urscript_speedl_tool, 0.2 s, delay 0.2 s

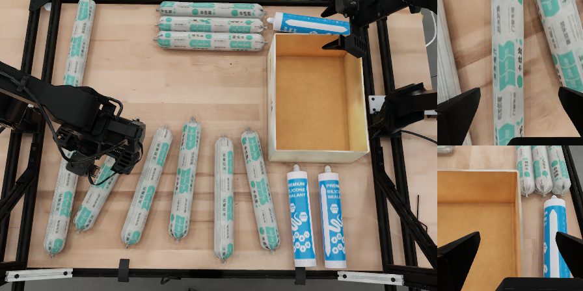R 262 773 487, -63 78 3, 4 -1 100, 80. L -264 838 183, -14 96 -23, -91 -3 41, 80. Camera 915, 1 97 25, 100 -1 0

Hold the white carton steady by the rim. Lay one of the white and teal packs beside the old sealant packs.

speedl(in_tool([0.006, 0.007, 0.027, 0.00, 0.00, 0.00]), a=5) # right
rq_move(126) # right
speedl(in_tool([-0.002, -0.011, 0.018, 0.00, 0.00, 0.00]), a=5) # left
rq_move(55) # left
